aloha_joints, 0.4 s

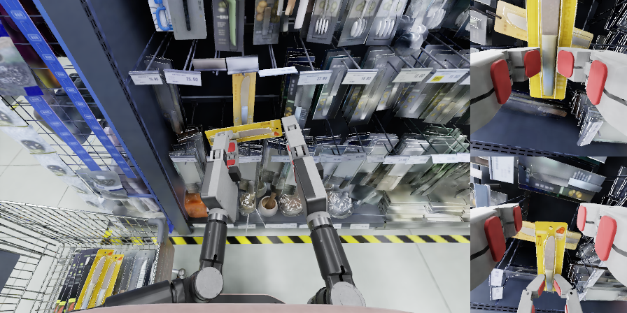R joints -117 109 -146 94 -116 -46 -21, 545 -147 990, 100 6 -6, -4 -23 -97, 89. L joints -86 -120 149 -44 118 66 -38, 583 34 940, 100 -8 -1, -3 -24 -97, 17. Torso joints 37. Base. Camera 80 1 1452, 64 2 -77, 1 -100 -2
[-1.501, -2.097, 2.597, -0.761, 2.067, 1.153, -0.671, 0.16, -2.049, 1.903, -2.541, 1.645, -2.030, -0.802, -0.371, 0.84, 0.037, 0.000, 0.000, 0.000]

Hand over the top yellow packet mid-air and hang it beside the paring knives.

[-1.501, -2.097, 2.597, -0.761, 2.067, 1.152, -0.671, 0.16, -1.942, 2.054, -2.554, 1.342, -2.061, -0.918, -0.260, 0.83, 0.037, 0.000, 0.000, -0.001]
